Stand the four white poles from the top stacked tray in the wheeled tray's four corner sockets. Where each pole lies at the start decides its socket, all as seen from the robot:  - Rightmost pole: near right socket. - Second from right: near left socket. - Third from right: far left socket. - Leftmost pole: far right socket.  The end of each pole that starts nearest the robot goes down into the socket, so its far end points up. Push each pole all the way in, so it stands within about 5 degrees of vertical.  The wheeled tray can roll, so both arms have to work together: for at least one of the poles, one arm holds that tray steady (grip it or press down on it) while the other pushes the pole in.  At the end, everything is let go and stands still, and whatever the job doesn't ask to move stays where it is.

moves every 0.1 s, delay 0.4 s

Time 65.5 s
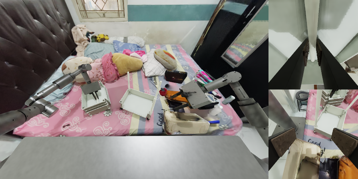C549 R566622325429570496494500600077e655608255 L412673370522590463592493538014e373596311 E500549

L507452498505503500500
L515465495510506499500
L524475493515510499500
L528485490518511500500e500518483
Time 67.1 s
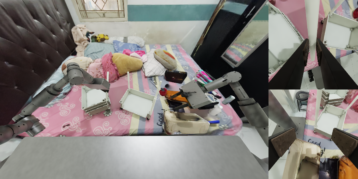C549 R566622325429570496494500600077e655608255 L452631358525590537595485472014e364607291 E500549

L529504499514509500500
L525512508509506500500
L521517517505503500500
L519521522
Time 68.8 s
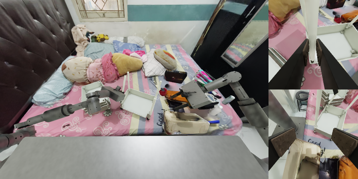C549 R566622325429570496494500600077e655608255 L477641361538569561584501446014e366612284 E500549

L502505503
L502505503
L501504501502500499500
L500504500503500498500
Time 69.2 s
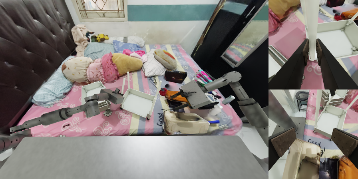C549 R566622325429570496494500600077e655608255 L476643359539569561584501446014e364612281 E500549

L496504496507500495500
L494502492511500492500
L492503489512500492500
L492503489512500492500
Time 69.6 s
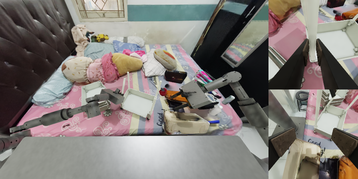C549 R566622325429570496494500600077e655608255 L477645360540567563584501446014e363613277 E500549

L490504489513499492500
L491503489513500492500e507506433
L494503493507500497500
L497503497
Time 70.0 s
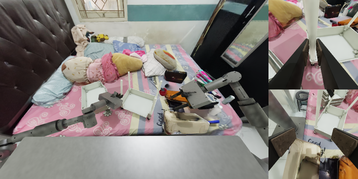C549 R566622325429570496494500600077e655608255 L474645357547549573584500446014e359614260 E500549

hold
hold
hold
hold
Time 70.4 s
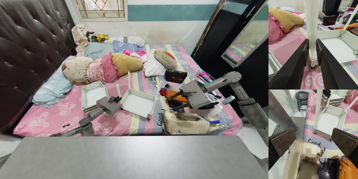C549 R566622325429570496494500600077e655608255 L473646354550537578584501445014e359616243 E500549

hold
hold
hold
hold
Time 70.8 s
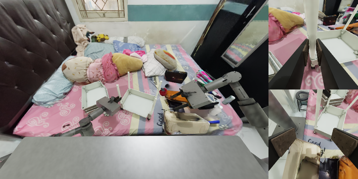C549 R566622325429570496494500600077e655608255 L473646354550537578584501445014e359616243 E500549

L499502499
L498504497
L499507498
L500510499
L500510500
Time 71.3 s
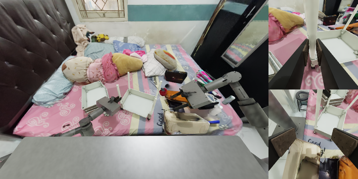C549 R566622325429570496495500600077e655608255 L473646354550537578584501446014e359616242 E500549

L500510500
L500506500
hold
hold
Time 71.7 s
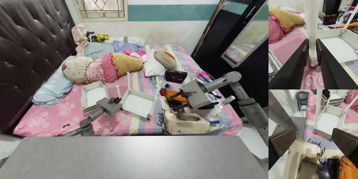C549 R566622325429570496495500600077e655608255 L472649353550537578584501446014e360616241 E500549

hold
L500500500500500500506
hold
L500499499500500500514
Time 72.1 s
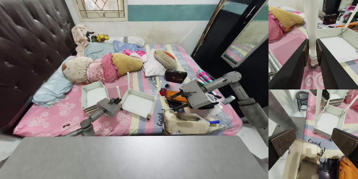C549 R566622325429570496494500600077e655608255 L472650353550537578584501445014e361616240 E500549

L500499499500500500510
L490496485
L481491471
L477491466
L478489466
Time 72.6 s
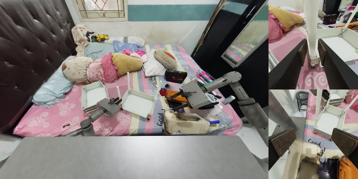C549 R566622325429570496494500600077e655608255 L472650353550537578584501446025e359615237 E500549

L479481468499500500507
L479475469499500500507
L479470469500500500511e484470463
L479469470500500500509e486467463
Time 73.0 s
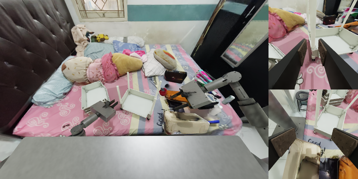C549 R566622325429570496494500600077e655608255 L463645341550537579584501446024e354608225 E500549

L488482483
L497497495
hold
hold
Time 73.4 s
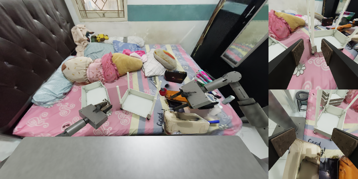C549 R566622325429570496494500600077e655608255 L455631327551536578584500446039e347599213 E500549

hold
hold
hold
hold
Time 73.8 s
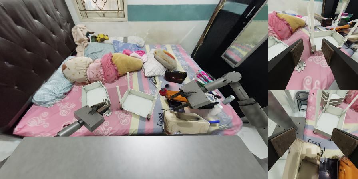C549 R566622325429570496494500600077e655608255 L454631326551537578584500446039e345594209 E500549

hold
hold
hold
hold
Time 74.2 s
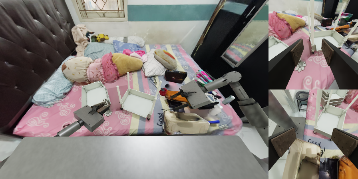C549 R566622325429570496494500600077e655608255 L454631326551537578584500446039e345594209 E500549

hold
hold
hold
hold
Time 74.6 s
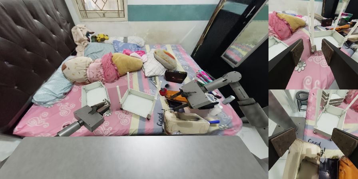C549 R566622325429570496494500600077e655608255 L454631326551537578584500446039e345594209 E500549

done
